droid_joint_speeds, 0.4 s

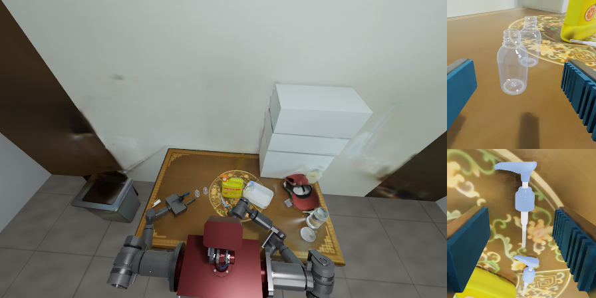R joints 143 -107 33 72 33 -104 30, 379 -69 70, 15 9 -98, -58 82 -1, 45. L joints -87 -89 78 -93 -75 58 81, 484 264 60, 69 -69 -24, -71 -71 1, 63. Camera -114 -7 1245, 68 4 -73, 8 -100 1

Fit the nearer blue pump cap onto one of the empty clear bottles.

[-0.01, -0.01, -0.01, -0.04, 0.01, 0.03, -0.01, 0.40, -0.03, -0.01, 0.01, 0.05, 0.01, -0.01, 0.02, 0.16]
